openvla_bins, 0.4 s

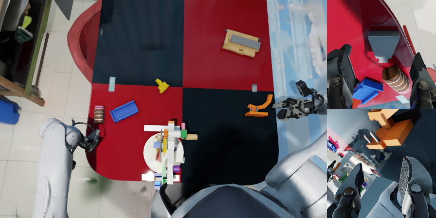R 494 6 910, -63 12 77, 61 69 39, 49. L -339 140 920, 0 23 97, -87 -48 12, 74. Camera 994, 0 -22 -97

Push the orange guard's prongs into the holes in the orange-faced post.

140 134 139 102 127 158 104 128 128 128 128 128 128 156
